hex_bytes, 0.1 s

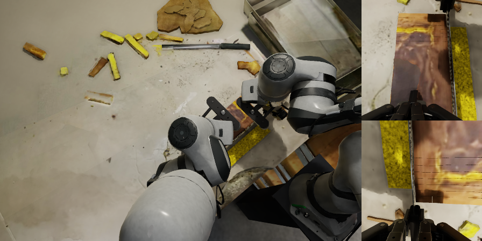R 305 886 323, 23 97 5, -63 11 77, 17. L 117 882 242, 33 91 26, 66 -2 -75, 0. Camera 943, 0 95 31, 100 0 0

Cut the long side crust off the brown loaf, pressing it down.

7ED8007AC8017F4806FFF800800800800800800FFF
